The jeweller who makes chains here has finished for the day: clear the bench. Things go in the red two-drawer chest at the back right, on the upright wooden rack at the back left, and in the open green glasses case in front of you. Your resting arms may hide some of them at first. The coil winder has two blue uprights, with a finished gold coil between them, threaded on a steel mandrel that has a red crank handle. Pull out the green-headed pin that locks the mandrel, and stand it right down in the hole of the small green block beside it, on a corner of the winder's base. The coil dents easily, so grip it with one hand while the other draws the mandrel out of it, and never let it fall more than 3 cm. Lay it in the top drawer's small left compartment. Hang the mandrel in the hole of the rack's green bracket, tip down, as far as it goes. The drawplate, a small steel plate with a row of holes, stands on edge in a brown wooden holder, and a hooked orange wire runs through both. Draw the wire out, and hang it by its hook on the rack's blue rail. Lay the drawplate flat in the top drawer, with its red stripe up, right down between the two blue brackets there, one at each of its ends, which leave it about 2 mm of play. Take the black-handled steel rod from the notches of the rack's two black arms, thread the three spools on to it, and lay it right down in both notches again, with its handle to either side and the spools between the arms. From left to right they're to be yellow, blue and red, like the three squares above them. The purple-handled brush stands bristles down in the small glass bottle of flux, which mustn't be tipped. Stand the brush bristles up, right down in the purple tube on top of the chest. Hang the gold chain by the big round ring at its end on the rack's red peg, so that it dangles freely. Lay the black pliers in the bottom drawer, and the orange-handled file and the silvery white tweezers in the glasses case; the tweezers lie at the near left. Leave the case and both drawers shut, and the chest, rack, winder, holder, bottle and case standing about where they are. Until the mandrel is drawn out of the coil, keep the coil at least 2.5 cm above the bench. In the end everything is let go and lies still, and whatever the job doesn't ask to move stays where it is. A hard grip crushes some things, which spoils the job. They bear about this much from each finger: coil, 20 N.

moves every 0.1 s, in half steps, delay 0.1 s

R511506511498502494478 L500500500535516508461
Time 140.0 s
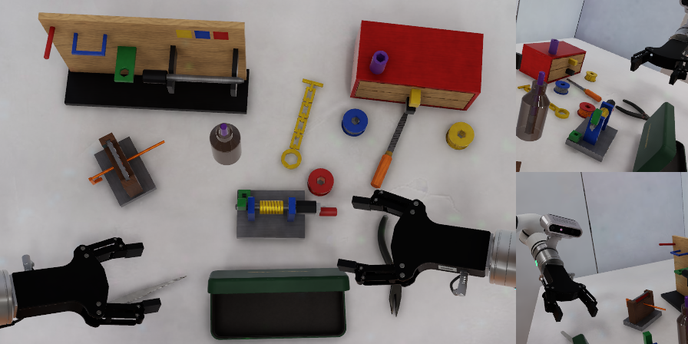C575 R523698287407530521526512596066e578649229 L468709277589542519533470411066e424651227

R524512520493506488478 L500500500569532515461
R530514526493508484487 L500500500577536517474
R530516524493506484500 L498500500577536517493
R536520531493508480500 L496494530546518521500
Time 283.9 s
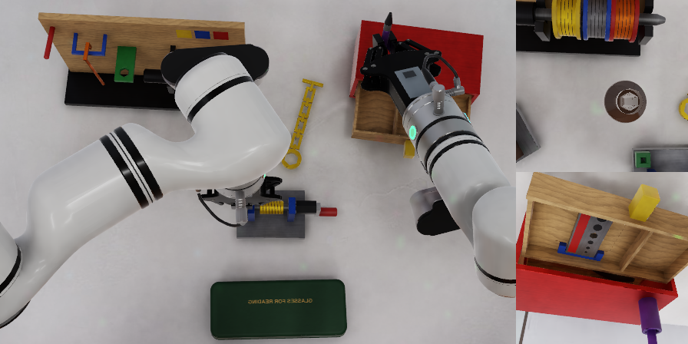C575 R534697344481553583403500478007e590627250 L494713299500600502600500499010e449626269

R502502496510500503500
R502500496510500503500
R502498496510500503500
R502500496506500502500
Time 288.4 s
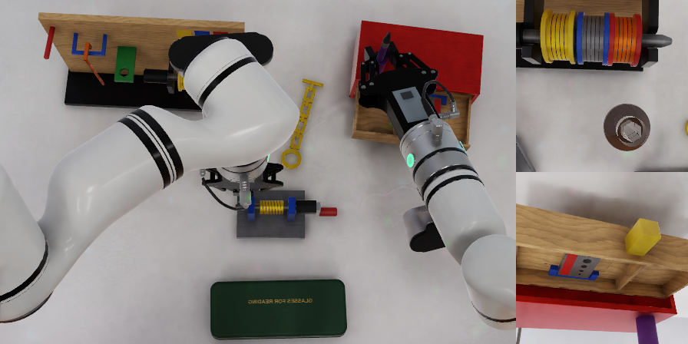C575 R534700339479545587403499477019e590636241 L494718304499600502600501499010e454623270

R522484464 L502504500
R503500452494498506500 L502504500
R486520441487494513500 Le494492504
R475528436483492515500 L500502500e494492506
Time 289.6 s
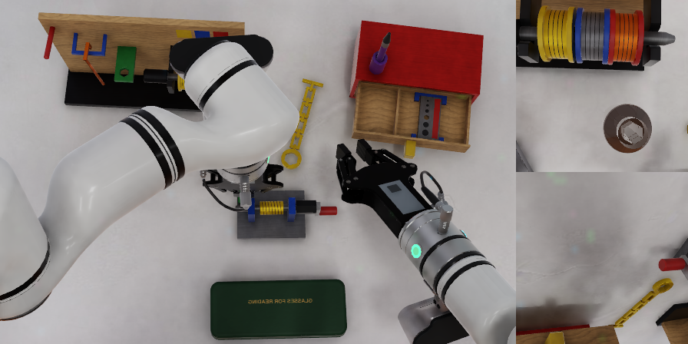C575 R522708308457556571410468470019e600636228 L494719304499600502600501499010e455622270

R485516459489496509500
R489514465493496509500 L500502500
R487514463491496509500
R487516465491496509500 Le494492504
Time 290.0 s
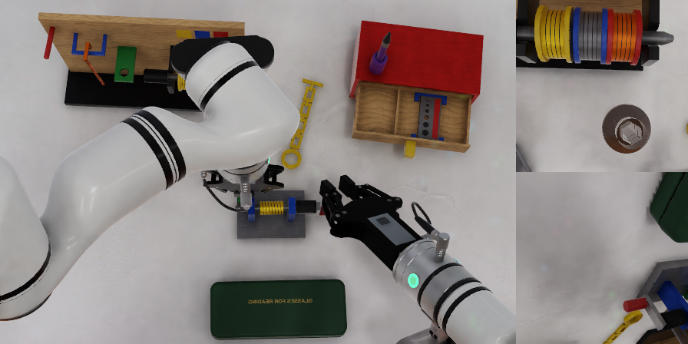C575 R520710301452557566413462470019e601636225 L494719304499600502600501498010e455622270

R488510473492498507500 Le494492506
R494510478494498504500
R493508480494498504500
R495506484 L500502500
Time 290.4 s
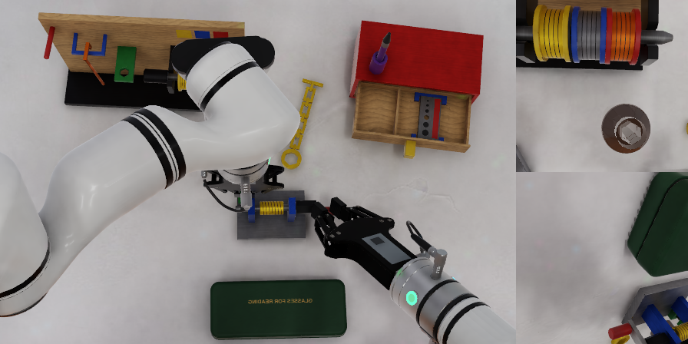C575 R517712296448558563415456470019e602637223 L494720304500600502600500498010e455621271

R497506488496500502500
R495506488
R495504490498498504500
R498504494476524528500 L500502500
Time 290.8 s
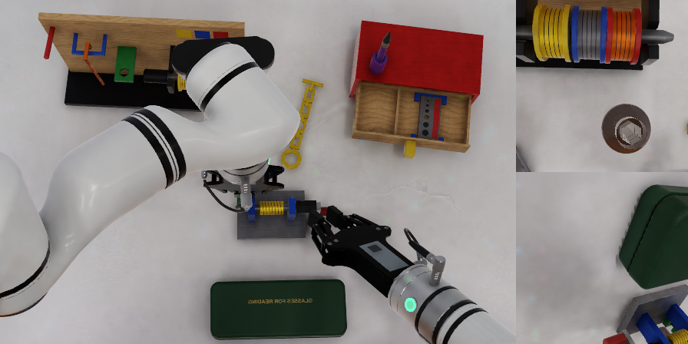C575 R516713295446558561417450474019e601638220 L494720304500600502600501498010e455621271

R502504498454548551500 L500502500
R498500496446556560500 L500504500
R500502496446556560500 L500504500
R498502498448558560500 L500504498
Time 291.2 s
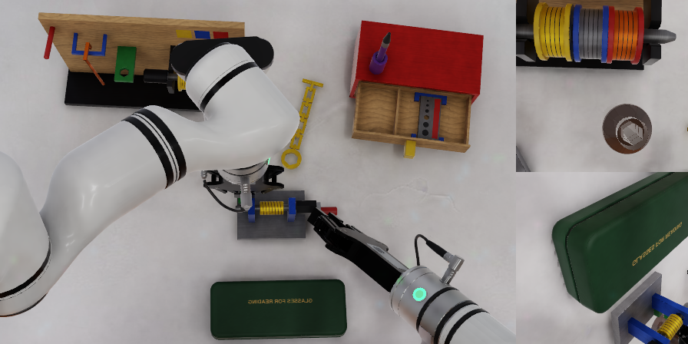C575 R516712295446558561446420528019e600640215 L494720304500600502600500499010e455621270

R500502498446558560500 L500504498
R498502496446556562500 L500506500
R500500500448556560500 L500506500e498494504
R500502498468532534500 Le496492504
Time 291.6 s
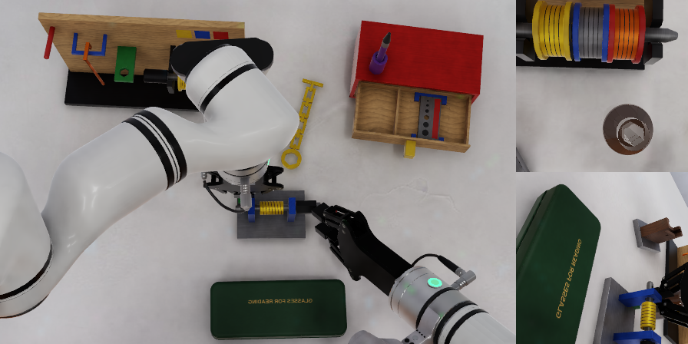C575 R516713295446558561498427568019e598642212 L494721304499600502600501498010e455621271

R500502498491510509500
hold
hold
hold
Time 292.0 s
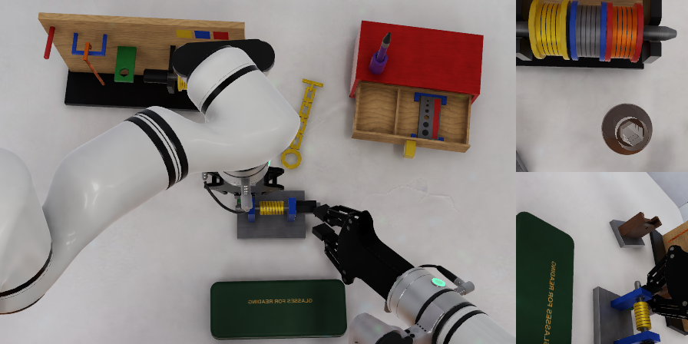C575 R516713294446558561501428570019e598643211 L494721304499600502600501498010e456620271

hold
R500502502500500500507 L500500500500500500514
R498504504500500500507 L500500500500500500507
R496504504500498500505
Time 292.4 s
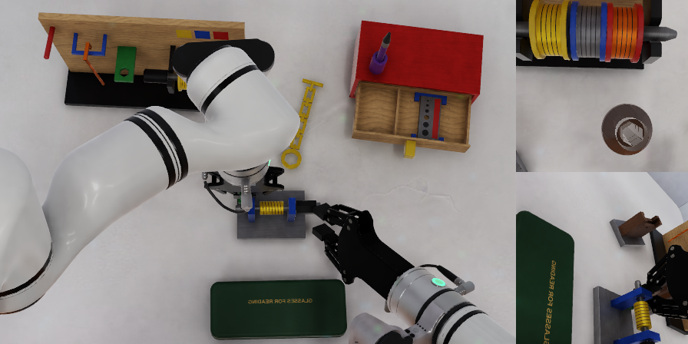C575 R516713295446558561501428570025e598643211 L495721304500600502600500498018e455620271

R494502504
R494504504 L498480500
R496506502 L498460500
R492504503 L504442496501500484500
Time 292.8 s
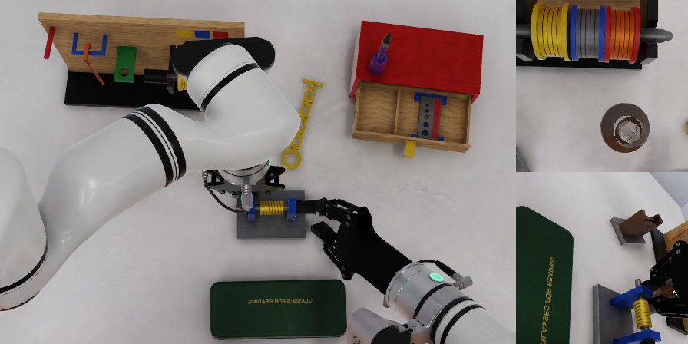C575 R516714296446558561501428570026e597643212 L494717304500600502600501498017e451619272

R492504503 L513432491500500468500
R494502502 L496456496498498478500
R496502502 L496472498498498476500
R496504502 L515470487498500466500
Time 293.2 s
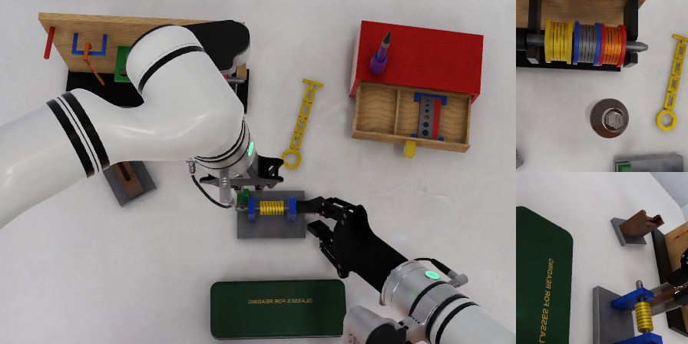C575 R515714296446558561501428570026e596644213 L498707302519598501598481497017e437618272

R494504504 L509484487499498462500
R494502504 L509502487499498460500
R494502504 L505520488498496468500
R496502502 L505524490496496476500
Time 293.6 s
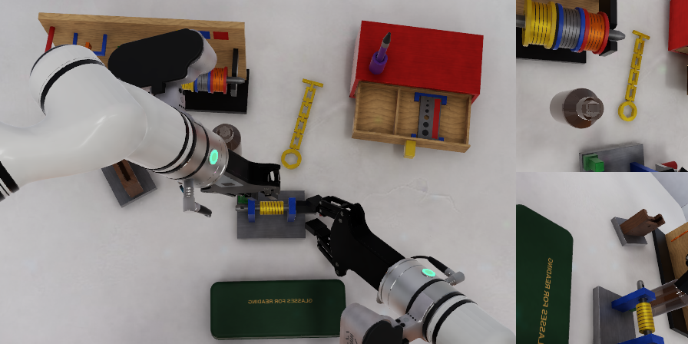C575 R514715297446558561501428570026e596644214 L500706300544590501590456497017e424624265

R496500502 L509520489497498480500
R498500502 L509518491499498484500
R498502502 L508514493499500488500
R496502504 L506506496522536494500
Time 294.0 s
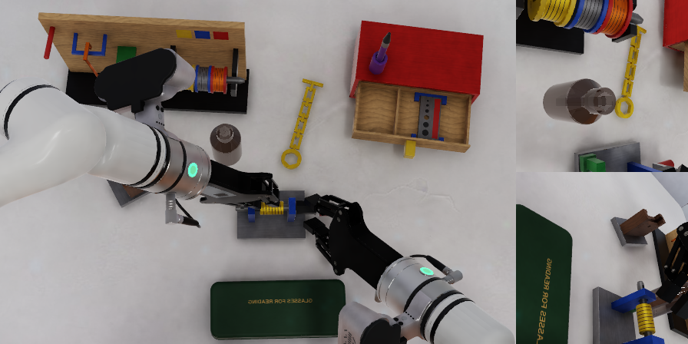C575 R514716297446558561501428570026e595644214 L501710298554584500584446490017e420629260

R494502504 L504500498546572499500
R494502504502498500500 L504498498554584498500
R496504504 L500500500554584498500e504508496
R496504504 L498500500554582500500e506508496
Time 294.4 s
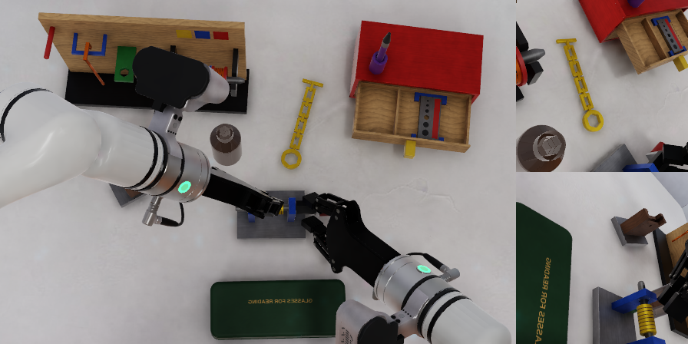C575 R513716298446558561500428569026e594645215 L502710299555584500562460432017e420630260

R494504504 L500502496554584500500
R494502506 L502500496554584500500
R494502506 L502500498552582500500
R496502504 L502500500530546500500
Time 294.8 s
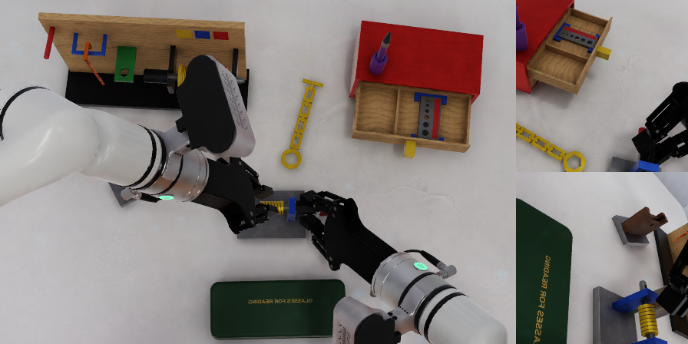C575 R513717299446558561500428569026e594645216 L502710298555584500505497400017e421630260

L500500500506510500500
hold
hold
hold
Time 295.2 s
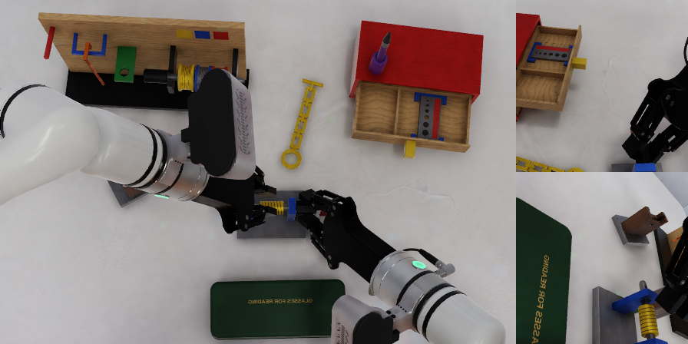C575 R512717299446558561500428569025e593645216 L502710298555584500501499400018e421630260

hold
R500500500500500500494 L502508500500500500509
R500500500500500500494 L504516500500500500509
R500500500500500500488 L508518499500500500506
R500500500500500500489 L510520497
R500500500500500500490 L510518499
